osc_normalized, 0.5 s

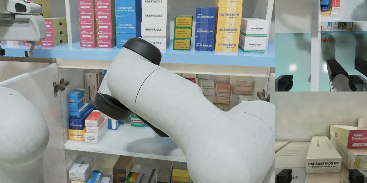R 750 -29 203, 97 -7 -25, -7 -100 1, 78. L 266 386 436, -1 0 -100, 0 -100 0, 78. Camera -450 -141 563, 93 20 -29, 21 -98 0

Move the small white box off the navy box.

[0.074, 0.000, -0.012, 0.000, -0.012, 0.003, -1.00, 0.000, 0.000, 0.000, 0.000, 0.000, 0.000, -1.00]
